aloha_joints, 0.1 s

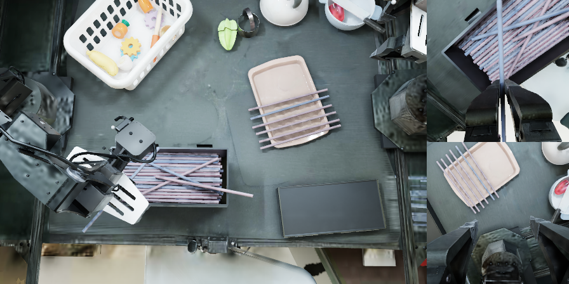R joints -20 -44 29 2 84 -3, 54 -279 278, 10 34 -94, 96 -27 0, 62. L joints -38 1 5 8 86 -93, -198 175 197, 12 -7 -99, -60 -80 -2, 2. Camera -250 -8 838, 21 3 -98, 1 -100 -3
[-0.661, 0.014, 0.079, 0.135, 1.495, -1.618, 0.03, -0.347, -0.771, 0.500, 0.031, 1.466, -0.045, 1.00]

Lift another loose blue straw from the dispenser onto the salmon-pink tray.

[-0.660, 0.008, 0.075, 0.133, 1.492, -1.614, 0.00, -0.347, -0.771, 0.500, 0.031, 1.466, -0.045, 1.00]
